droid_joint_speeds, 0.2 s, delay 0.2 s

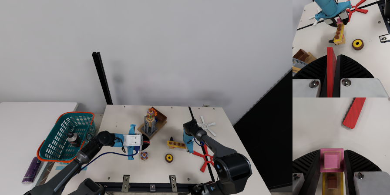R joints 13 89 -54 -11 62 109, 251 -264 44, -1 -18 -98, -100 -1 1, 31. L joints -30 63 -50 -51 49 97, 191 17 227, 21 -80 -56, -93 1 -37, 6. Camera -87 36 853, 70 -2 -71, 1 -100 3

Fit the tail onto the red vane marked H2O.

[0.00, 0.05, 0.06, 0.00, -0.11, 0.02, 1.00, 0.00, 0.00, 0.00, 0.00, 0.00, 0.00, 1.00]
